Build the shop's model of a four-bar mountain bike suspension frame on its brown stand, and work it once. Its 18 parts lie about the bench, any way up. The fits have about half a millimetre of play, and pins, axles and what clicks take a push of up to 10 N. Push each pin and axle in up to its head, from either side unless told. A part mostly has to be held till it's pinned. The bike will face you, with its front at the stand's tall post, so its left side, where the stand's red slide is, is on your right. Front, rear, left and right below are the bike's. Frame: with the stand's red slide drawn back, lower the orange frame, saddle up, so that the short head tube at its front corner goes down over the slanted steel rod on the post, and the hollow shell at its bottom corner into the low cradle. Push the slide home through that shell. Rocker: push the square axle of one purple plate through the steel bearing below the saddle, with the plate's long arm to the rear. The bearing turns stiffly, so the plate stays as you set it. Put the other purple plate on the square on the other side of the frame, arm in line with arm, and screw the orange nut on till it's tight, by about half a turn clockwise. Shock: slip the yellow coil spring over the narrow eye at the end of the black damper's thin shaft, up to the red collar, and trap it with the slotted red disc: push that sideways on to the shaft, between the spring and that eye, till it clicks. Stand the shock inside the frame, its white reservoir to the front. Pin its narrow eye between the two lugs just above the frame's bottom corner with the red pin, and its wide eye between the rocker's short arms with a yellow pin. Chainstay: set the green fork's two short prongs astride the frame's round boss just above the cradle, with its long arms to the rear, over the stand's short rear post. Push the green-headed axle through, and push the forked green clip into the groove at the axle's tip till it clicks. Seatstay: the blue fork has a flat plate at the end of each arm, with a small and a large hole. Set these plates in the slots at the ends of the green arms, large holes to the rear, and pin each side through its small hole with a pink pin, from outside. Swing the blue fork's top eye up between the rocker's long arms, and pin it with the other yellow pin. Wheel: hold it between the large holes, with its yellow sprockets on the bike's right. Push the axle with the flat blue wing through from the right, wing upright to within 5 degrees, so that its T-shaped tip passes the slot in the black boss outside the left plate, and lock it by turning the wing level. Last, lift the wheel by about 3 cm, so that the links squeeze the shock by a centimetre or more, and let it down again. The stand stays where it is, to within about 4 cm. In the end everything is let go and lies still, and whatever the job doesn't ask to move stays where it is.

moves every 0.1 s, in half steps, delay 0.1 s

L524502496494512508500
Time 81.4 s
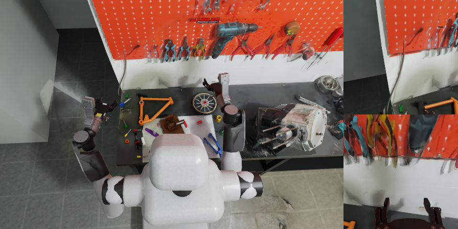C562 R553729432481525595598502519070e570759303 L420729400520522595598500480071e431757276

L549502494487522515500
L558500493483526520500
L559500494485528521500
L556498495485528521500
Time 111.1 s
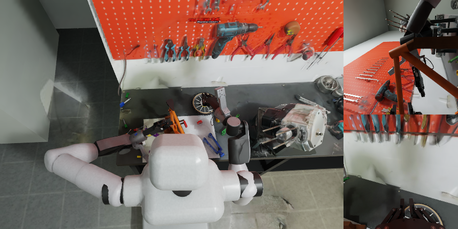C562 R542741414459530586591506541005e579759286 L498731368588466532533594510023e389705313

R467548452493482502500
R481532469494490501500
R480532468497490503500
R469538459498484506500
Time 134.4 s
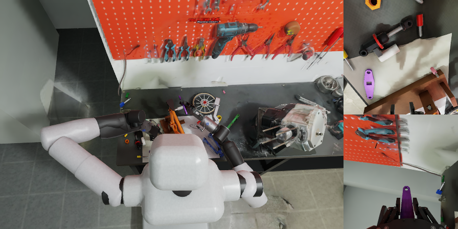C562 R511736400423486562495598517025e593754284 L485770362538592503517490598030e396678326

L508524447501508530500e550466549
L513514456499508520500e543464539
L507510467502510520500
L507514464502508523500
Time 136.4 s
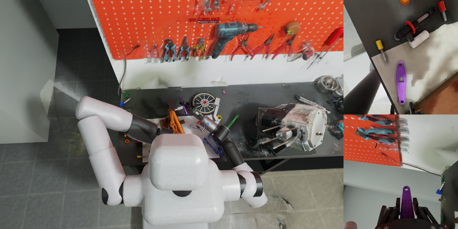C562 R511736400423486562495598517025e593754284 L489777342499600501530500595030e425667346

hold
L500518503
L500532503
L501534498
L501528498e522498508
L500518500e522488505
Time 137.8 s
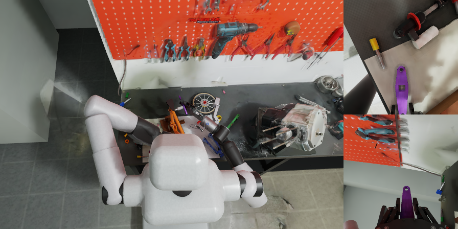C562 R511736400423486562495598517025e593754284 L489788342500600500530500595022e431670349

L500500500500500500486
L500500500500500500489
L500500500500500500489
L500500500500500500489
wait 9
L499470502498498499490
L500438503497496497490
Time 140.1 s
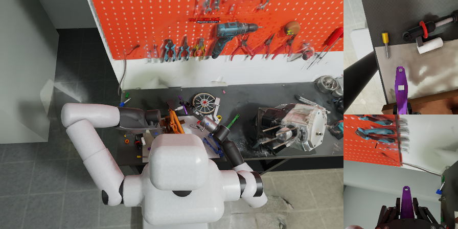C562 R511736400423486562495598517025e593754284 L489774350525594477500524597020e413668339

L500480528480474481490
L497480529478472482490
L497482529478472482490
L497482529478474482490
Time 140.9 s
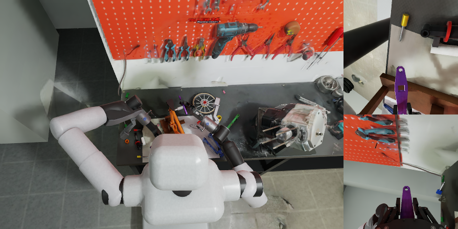C562 R511736400423486562495598517025e593754284 L488765361559574467476556580020e403678334

L497482529478474482490
L497484529478474482490
L495484527480474483490
L494484526480474483490
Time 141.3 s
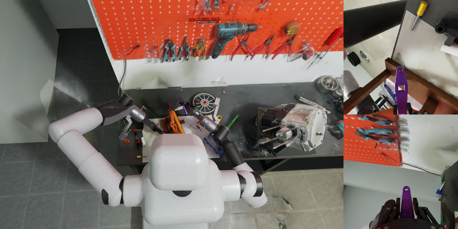C562 R511736400423486562495598517025e593754284 L488761366574560469470571564020e400682332

L495482525478474482490
L497482526478474482490
L497482526478474482490
L497482526480474483490
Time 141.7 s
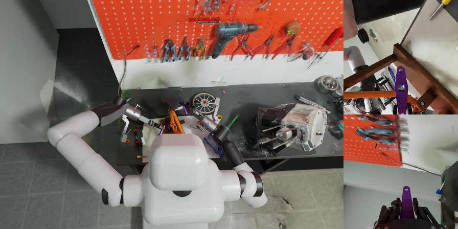C562 R511736400423486562495598517025e593754284 L488757371585546475470582549020e398686330

L494482526480474483490
L494484526478474482490
L494484526477474484490
L495486525479474485490
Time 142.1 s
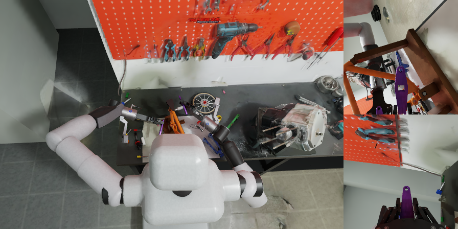C562 R511736400423486562495598517025e593754284 L487753376594531486474592529020e396690327

L495484525480474483490e484524479
L495484522478476482490e485524477
L496482523478476482490
L496482523480476483490
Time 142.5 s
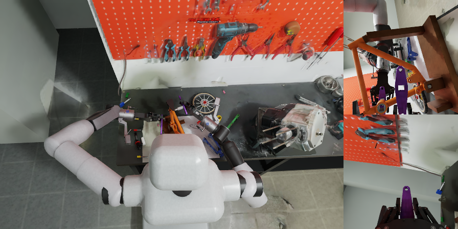C562 R511736400423486562495598517025e593754284 L487749383599516502484598507020e393694323

L498482522478474482490
L498482522478474482490
L496484520480476483490
L496484523480476483490
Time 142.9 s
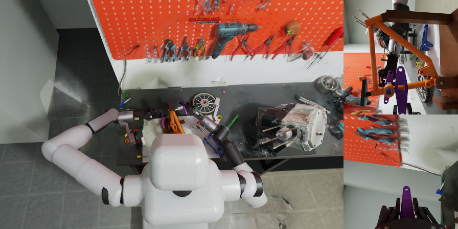C562 R511736400423486562495598517025e593754284 L486744388598505520497599490020e391695320

L498484522478476482490
L498484519478476482490
L498492509486486491490
hold
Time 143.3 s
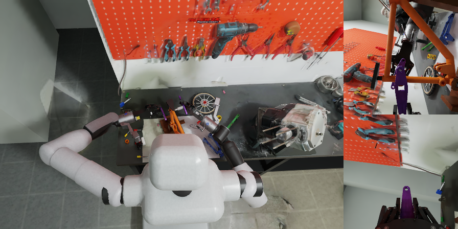C562 R511736400423486562495598517025e593754284 L485741392594498534510597477020e389696317

hold
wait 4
R498500499
R497502497502502501490
R494502498
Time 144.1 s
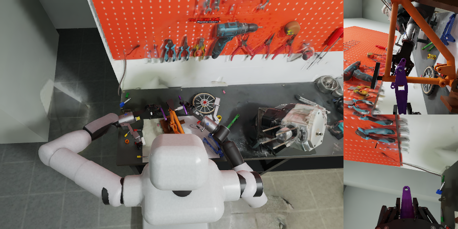C562 R511736400423486562496598518025e593754284 L485741392594498535510597477020e389696317

R493502496
R493500496
R493498496
R491500498
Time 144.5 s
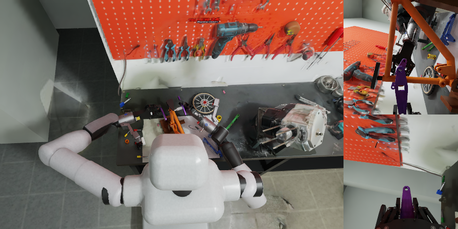C562 R510736399423485562495598518025e592754284 L485741392594498535510597477020e389696317

R490500497
R490500497
R490500497
R490502497
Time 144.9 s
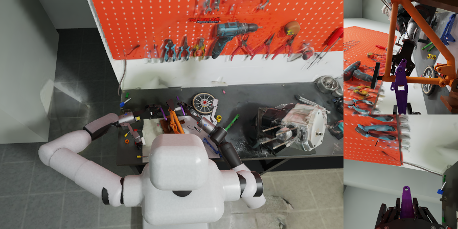C562 R508736399423485562495598518025e591755284 L485741392594498535510597477020e389696317

R490502497
R491502495
R493502496
R491502498
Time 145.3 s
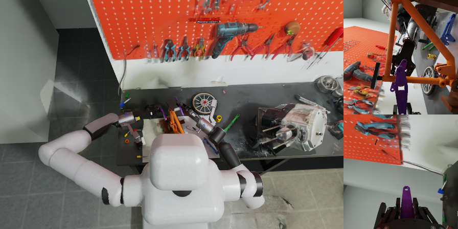C562 R506736398423485562495598518025e590755283 L485741392594498535510597477020e389696317

R491502498
R490502497
R488502495
R487502494
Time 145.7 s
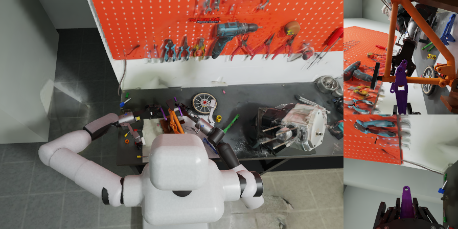C562 R505736397423485562495598518025e589755283 L485741392594498535510597477020e389696317

R484502494
R485502496
R487502494
R487502494
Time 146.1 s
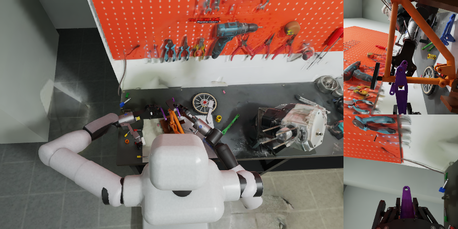C562 R502736397423485563495598518025e588756283 L485741392594498535510597477020e389696317

R484502494
R500500500
R500500500
hold
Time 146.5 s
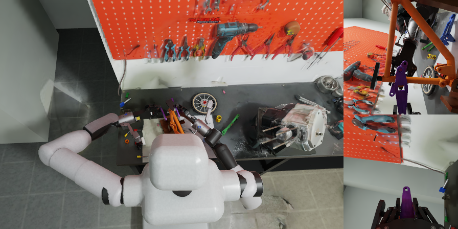C562 R502736396424485563495598517025e588756283 L485741392594498535510597477020e389696317

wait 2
R502500501
R506500502
R506500502
R504500501
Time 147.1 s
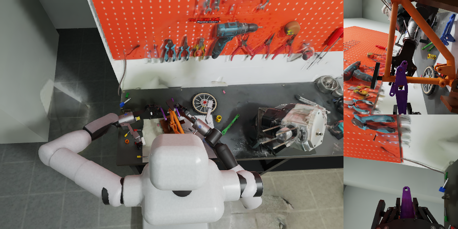C562 R502736397423485562495598517025e588756283 L485741392594498535510597477020e389696317

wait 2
R502502501500506500490
R501502498500508500490
R497502497
R493502496
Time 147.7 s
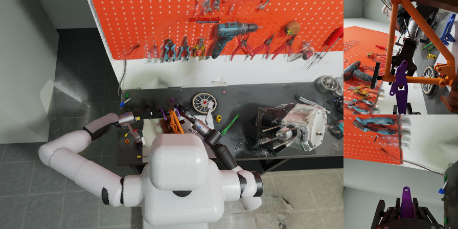C562 R502736397425485565496598518025e587756282 L485741392594498535510597477020e389696317

R491500498
R490502497
R491502495
R500500500
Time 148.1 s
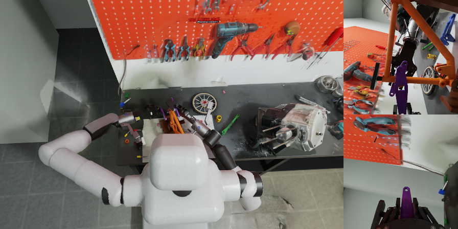C562 R501736396426485565496598518025e587756281 L485741392594498535510597477020e389696317

hold
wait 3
R502500501
R506500502
R504500501
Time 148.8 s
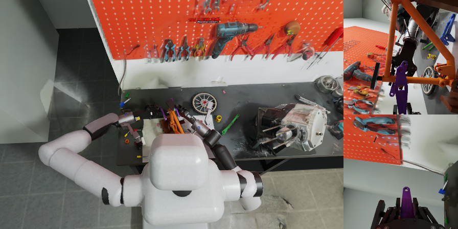C562 R502736396425485565496598518025e587756281 L485741392594498535510597477020e389696317

hold
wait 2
R503502500502504501490
R503502497
R495502496
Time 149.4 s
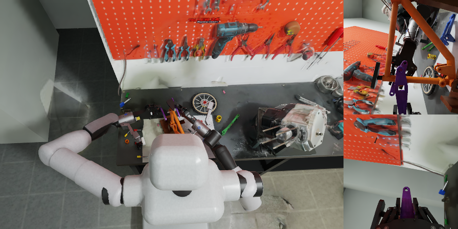C562 R502736397426484566495598518025e587756281 L485741392594498535510597477020e389696317

R489502494
R489502494
R493500496
R493500496
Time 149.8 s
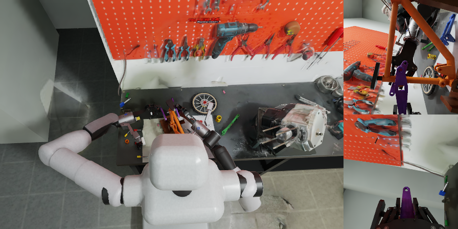C562 R502736396427484566496598519025e586757281 L485741392594498535510597477020e389696317

R495502496
R495502496
R495502496
R495502496
R495502496
R495502496
R495500496
R495500496
R493500496
R490500497
R488500495
R487500494
R487500494
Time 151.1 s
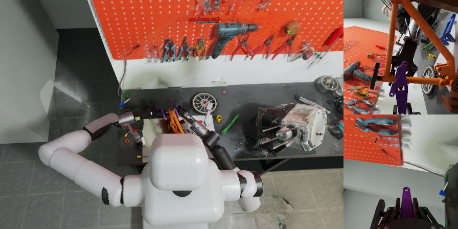C562 R501736396427484567495598519025e586757280 L485741392594498535510597477020e389696317

R487500494
R489500494
R493500496
R493500496
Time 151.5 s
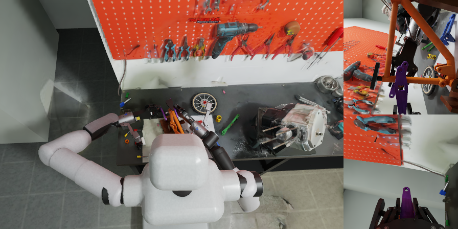C562 R499736396427484567495598519025e585757280 L485741392594498535510597477020e389696317

R493500496
R494500498
R495500496
R495500496
R494500498
R494500498
R493500496
R491500498
R493500496
R494500498
R496500499
R496500499
R496500499
R496500499
hold
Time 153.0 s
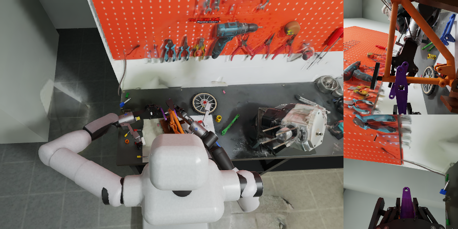C562 R499736395427484566495598518025e585757280 L485741392594498535510597477020e389696317

hold
hold
R500506500483502496490
R500510500468502489490
R500510500465502486490
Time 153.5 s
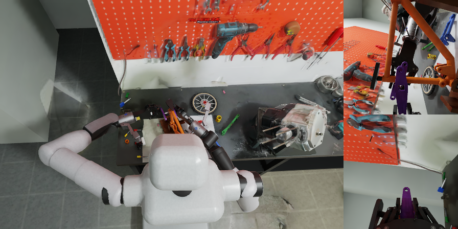C562 R498737396427495568499600506025e584757281 L485741392594498535510597477020e389696317

R500510500465500486490
R501510498465500486490
R503508500466502485490
R503504500481500492490
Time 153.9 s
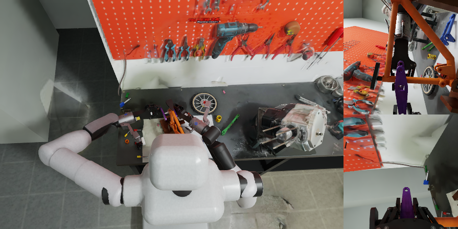C562 R499740395428518567508598482025e583758285 L485741392594498535510597477020e389696317

hold
hold
hold
hold
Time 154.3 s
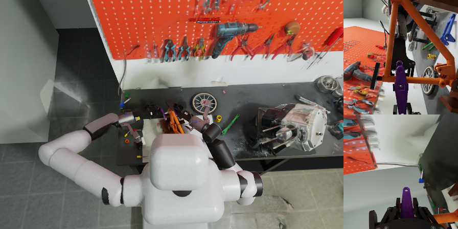C562 R499740395428523566510597477025e582758287 L485741392594498535510597477020e389696317

L503500500503502497490
L504500501502502494490
L507502504
L512502505
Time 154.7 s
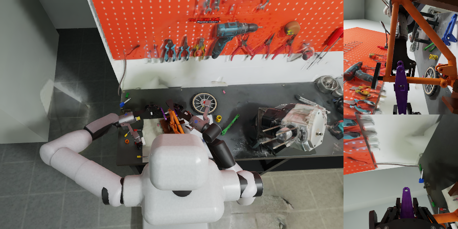C562 R499740395428523565510597477025e582758287 L486741393594496534512597478020e390696318

L515500504
L513500503
L513500503
L513500503
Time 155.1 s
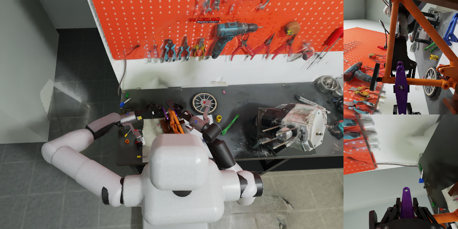C562 R499740395428523565510597477025e582758287 L488741394594496534513597478020e391697319

L513500503
L510500503
L509500502
L507500504
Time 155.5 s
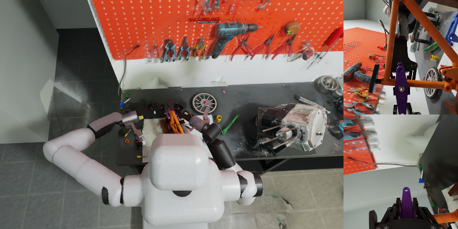C562 R499740395428523565510597477025e582758287 L490741394594495534513597478020e392697320

L507500504
L507500504
L506500502
L506500502
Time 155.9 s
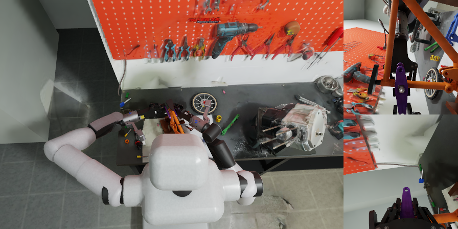C562 R499740395428523566510597477025e582758287 L491741395594496534512597478020e392697321

L506500502
L504498501
hold
hold
